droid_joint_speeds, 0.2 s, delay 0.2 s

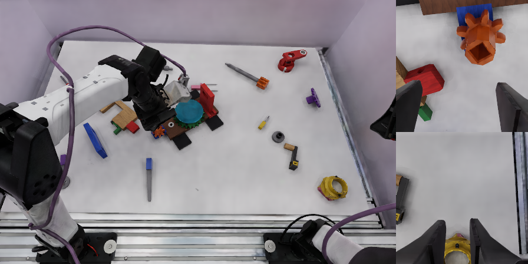R joints -41 69 74 -55 -25 -28, 258 -451 248, 71 -5 -70, -7 -100 1, 18. L joints -27 110 88 -54 6 37, 353 128 91, 17 -21 -96, -90 -44 -6, 56. Camera -2 3 704, 46 -3 -89, 0 -100 3

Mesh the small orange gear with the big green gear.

[0.00, 0.00, 0.00, 0.00, 0.00, 0.00, 0.78, 0.00, -0.01, 0.00, 0.01, -0.01, -0.01, 0.36]
